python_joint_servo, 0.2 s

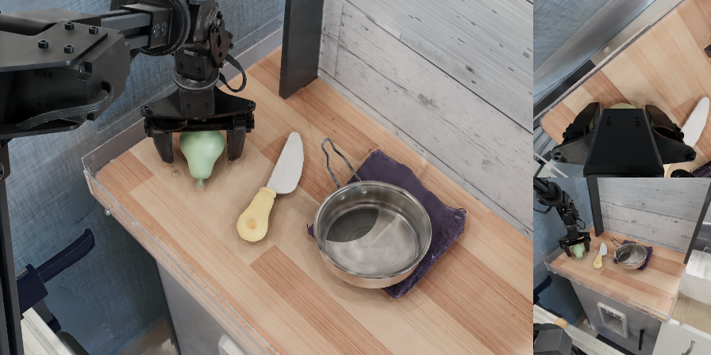R joints 34 24 15 4 52 -24, 275 193 16, -4 -2 -100, 81 -58 -2, 51. Camera 38 -185 609, 36 43 -83, 76 -64 0
arm.servo_j([0.600, 0.414, 0.259, 0.076, 0.907, -0.411])
arm.gripper.move(0.051)

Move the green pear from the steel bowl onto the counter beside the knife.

arm.servo_j([0.596, 0.337, 0.217, 0.069, 1.020, -0.403])
arm.gripper.move(0.052)
